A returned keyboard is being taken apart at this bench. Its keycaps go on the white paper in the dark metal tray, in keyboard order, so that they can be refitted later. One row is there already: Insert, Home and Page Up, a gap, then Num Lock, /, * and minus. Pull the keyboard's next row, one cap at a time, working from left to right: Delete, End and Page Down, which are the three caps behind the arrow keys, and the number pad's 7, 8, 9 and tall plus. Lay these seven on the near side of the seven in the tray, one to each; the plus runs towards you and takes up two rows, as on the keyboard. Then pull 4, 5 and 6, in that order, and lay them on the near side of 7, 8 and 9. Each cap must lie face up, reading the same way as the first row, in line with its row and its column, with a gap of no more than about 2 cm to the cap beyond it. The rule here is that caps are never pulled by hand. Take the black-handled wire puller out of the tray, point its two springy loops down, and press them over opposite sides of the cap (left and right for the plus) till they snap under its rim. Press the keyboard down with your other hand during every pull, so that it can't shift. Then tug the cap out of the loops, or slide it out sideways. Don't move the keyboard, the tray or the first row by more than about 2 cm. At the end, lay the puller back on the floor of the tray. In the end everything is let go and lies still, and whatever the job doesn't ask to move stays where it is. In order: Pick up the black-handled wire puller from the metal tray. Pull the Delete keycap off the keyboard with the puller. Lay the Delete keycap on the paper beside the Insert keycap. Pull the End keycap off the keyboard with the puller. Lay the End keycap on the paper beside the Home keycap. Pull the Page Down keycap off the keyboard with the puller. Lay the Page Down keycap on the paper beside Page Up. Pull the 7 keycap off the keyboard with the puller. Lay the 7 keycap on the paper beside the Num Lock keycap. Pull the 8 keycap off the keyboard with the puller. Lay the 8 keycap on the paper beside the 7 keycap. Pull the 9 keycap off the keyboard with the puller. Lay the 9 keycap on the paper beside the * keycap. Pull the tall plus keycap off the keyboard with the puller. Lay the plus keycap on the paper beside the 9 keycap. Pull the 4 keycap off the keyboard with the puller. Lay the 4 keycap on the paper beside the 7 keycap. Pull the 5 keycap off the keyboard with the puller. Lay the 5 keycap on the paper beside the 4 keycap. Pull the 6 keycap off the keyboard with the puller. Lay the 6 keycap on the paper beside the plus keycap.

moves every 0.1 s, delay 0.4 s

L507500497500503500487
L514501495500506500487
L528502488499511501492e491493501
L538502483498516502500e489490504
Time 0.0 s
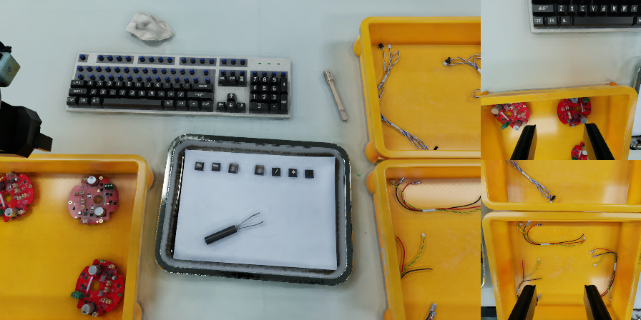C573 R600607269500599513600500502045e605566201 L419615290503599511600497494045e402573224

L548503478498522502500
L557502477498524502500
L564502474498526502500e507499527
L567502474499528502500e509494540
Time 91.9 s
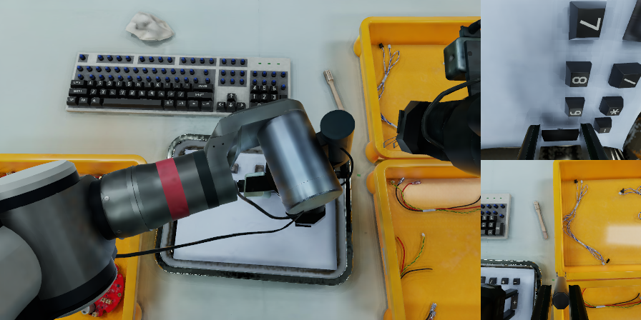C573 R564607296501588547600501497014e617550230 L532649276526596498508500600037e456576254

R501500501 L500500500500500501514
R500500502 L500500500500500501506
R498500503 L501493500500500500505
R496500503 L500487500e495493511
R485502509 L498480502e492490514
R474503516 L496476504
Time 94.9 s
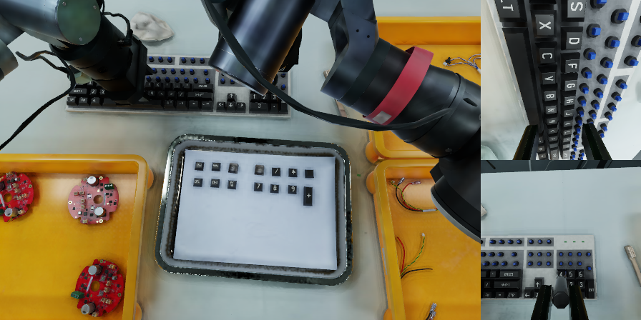C573 R506620333501589546600501497014e560564267 L453642331522597513504486599042e418559265

R500501500 L501501500500500500492
R500503500 L501502500500500500492
R500506500 L500504500500500500495
R500508499 L500505500
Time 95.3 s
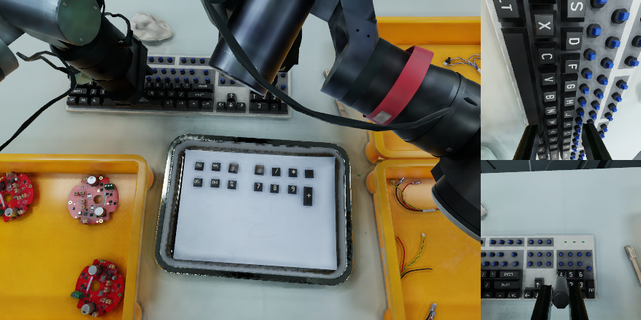C573 R506620333501589546600501497014e560564268 L453642331522597512504486599042e418559265

R499509499 L500504500
R499510499 L500503500
R500509499 L500503499
R500509498 L500503499
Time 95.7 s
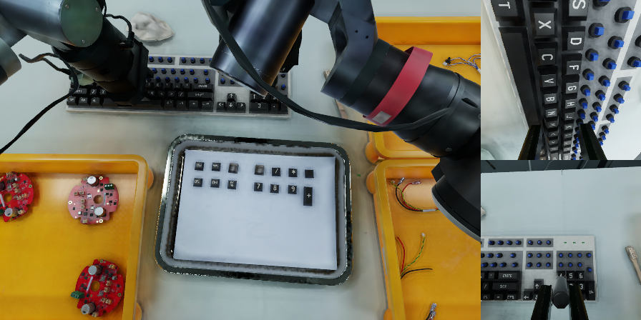C573 R506622333501589546600501497014e560564267 L453643331522597513504486599035e418560265

R500507498 L500503498
R500504498e500496503 L500503498
R500502499e500496504 L500503498
L499503498
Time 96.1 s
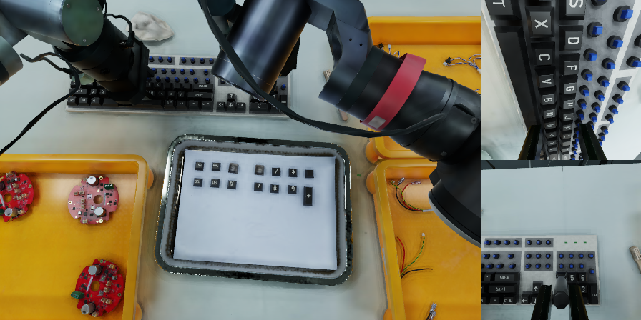C573 R506625334501588547600501497014e559565267 L453643331522597513504486599035e419560265

R500498499 L499503498
R500494499 L499503498
R500485500 L499503498
R499477501 L499503498
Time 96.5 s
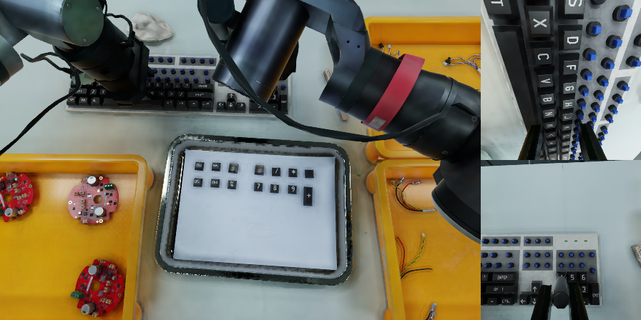C573 R506626333501589546600501497014e559564267 L453643331522597513504486599035e419560265

R499475497 L499503498
R499476492500500502490 L499503498
R500485477500501506490 L499495498
R501493463501501509490 L500487498
